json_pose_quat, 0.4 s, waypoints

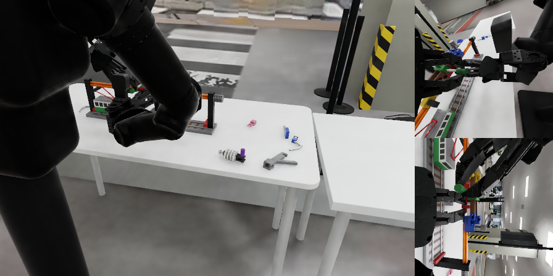R 568 -46 144, 100 -6 1, -6 -100 0, 12. L 505 1 181, 22 -58 -79, 4 81 -58, 15. Camera -420 -484 559, 84 19 -50, 22 -98 1
{"right": {"position": [0.568, -0.046, 0.144], "rotation": [0.020, 0.702, -0.022, 0.711], "gripper": 0.012}, "left": {"position": [0.505, 0.001, 0.181], "rotation": [0.114, -0.013, 0.945, -0.306], "gripper": 0.015}}

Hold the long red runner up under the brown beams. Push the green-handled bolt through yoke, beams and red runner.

{"right": {"position": [0.568, -0.045, 0.144], "rotation": [0.021, 0.703, -0.023, 0.711], "gripper": 0.000}, "left": {"position": [0.517, 0.001, 0.181], "rotation": [0.116, -0.015, 0.945, -0.305], "gripper": 0.000}}
